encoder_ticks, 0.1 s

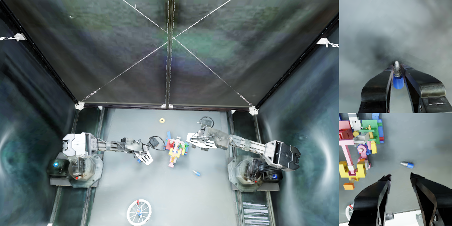R joints -20 -9 16 0 82 85, 96 -170 213, 0 0 -100, -24 -97 0, 27. L joints 14 13 30 1 45 -31, 81 144 14, 1 0 -100, -73 -68 -1, 10. Camera -202 5 1269, 43 -2 -90, 2 -100 3
1820,1949,2227,2051,2982,3014,27,2206,2193,2393,2064,2564,1693,10

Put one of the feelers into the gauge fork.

1819,1936,2237,2054,2966,2993,28,2206,2184,2393,2062,2566,1695,0
